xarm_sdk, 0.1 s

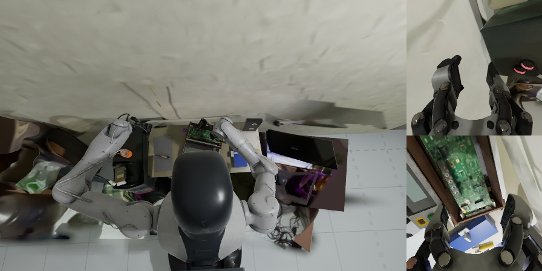R 472 -93 96, 22 15 -96, 83 -54 10, 86. L 512 390 214, 50 0 -86, -81 35 -47, 37. Camera 70 -22 1280, 31 0 -95, -5 -100 -2
right.set_servo_cartesian([472.0, -93.5, 96.2, 174.0, -14.2, 58.5])
right.set_gripper_position(605)
left.set_servo_cartesian([511.9, 390.2, 214.5, -151.4, 10.0, -108.0])
left.set_gripper_position(258)

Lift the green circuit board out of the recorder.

right.set_servo_cartesian([478.4, -71.6, 86.4, 175.4, -8.0, 64.8])
right.set_gripper_position(602)
left.set_servo_cartesian([510.8, 389.5, 213.3, -151.5, 10.4, -108.0])
left.set_gripper_position(265)
